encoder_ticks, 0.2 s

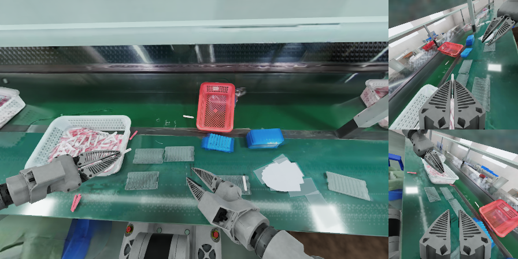R joints -99 -46 10 -135 5 -25 40, 464 -135 119, 60 59 -54, 80 -47 38, 26. L joints 86 68 5 -128 -26 21 -22, 520 130 132, 62 -59 -52, -79 -46 -41, 6. Camera 332 -165 611, 53 6 -85, 5 -100 -4
918,1527,2160,510,2103,1761,2501,26,3022,2818,2100,597,1756,2283,1802,6

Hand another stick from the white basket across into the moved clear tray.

1014,1471,2084,556,2081,1845,2542,27,2950,2837,2174,622,1827,2186,1723,0
